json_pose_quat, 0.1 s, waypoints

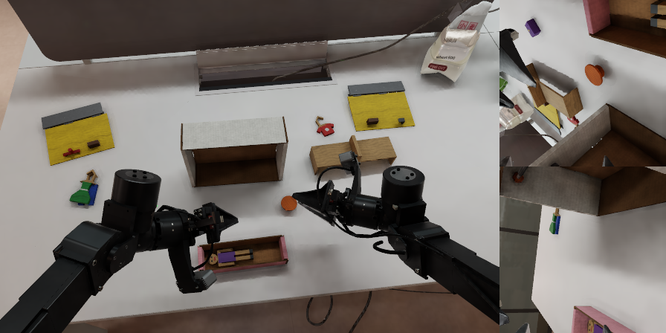R 437 -113 124, 42 86 -31, 8 -37 -92, 37. L 386 39 160, 26 -75 -61, 17 65 -74, 45. Camera 155 7 756, 50 -3 -87, -8 -100 0
{"right": {"position": [0.437, -0.113, 0.124], "rotation": [0.553, -0.804, 0.086, -0.200], "gripper": 0.037}, "left": {"position": [0.386, 0.039, 0.160], "rotation": [0.154, 0.024, 0.896, -0.417], "gripper": 0.045}}

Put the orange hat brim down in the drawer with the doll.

{"right": {"position": [0.438, -0.114, 0.124], "rotation": [0.450, -0.789, -0.183, -0.375]}, "left": {"rotation": [0.153, 0.021, 0.896, -0.416]}}
